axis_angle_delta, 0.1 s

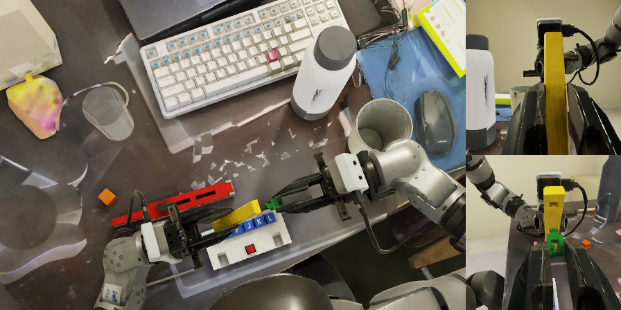R 179 -67 197, 0 100 -2, 100 0 -3, 13. L 180 8 183, 1 -92 40, -100 0 2, 18. Camera 108 26 984, 19 -6 -98, -30 -95 0

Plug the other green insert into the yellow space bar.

right position: 0.2 0.0 0.5; rotation: 0.56 -0.82 -0.07 1.2; gripper: 0.0
left position: 0.0 0.0 0.0; rotation: -0.57 -0.73 0.37 0.1; gripper: 0.3
